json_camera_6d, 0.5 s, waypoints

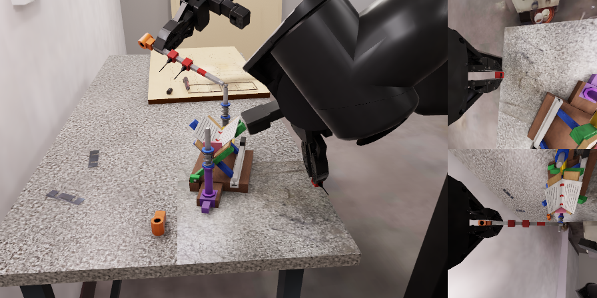R -148 -244 869, -57 74 -35, -3 -44 -90, 10. L 201 55 794, 24 79 57, -23 -52 82, 20. Camera 499, 0 -88 -48
{"right": {"position": [-0.148, -0.244, 0.869], "rotation": [0.821, 0.502, -0.272, -0.025, -0.444, -0.896], "gripper": 0.010}, "left": {"position": [0.201, 0.055, 0.794], "rotation": [-0.943, 0.328, -0.059, -0.233, -0.524, 0.819], "gripper": 0.020}}

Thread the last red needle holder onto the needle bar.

{"right": {"position": [-0.148, -0.244, 0.869], "rotation": [0.821, 0.502, -0.271, -0.025, -0.442, -0.897], "gripper": 0.000}, "left": {"position": [0.134, -0.025, 0.787], "rotation": [-0.977, 0.084, 0.194, 0.082, -0.694, 0.715], "gripper": 0.000}}
